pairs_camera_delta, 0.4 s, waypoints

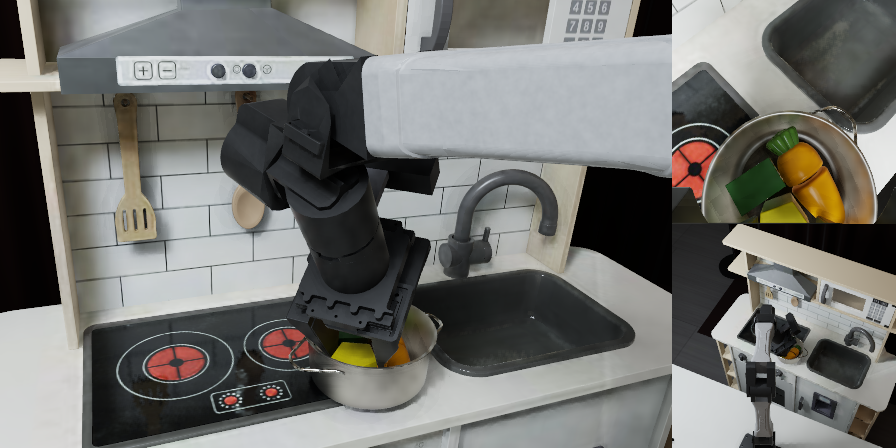R 18 117 532, 21 57 80, 92 17 -36, 45. Camera 417, 5 -92 -39

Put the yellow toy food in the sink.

position x=+2 y=-1 z=+0 rotation rx=-0.4 ry=-0.5 rz=+0.4
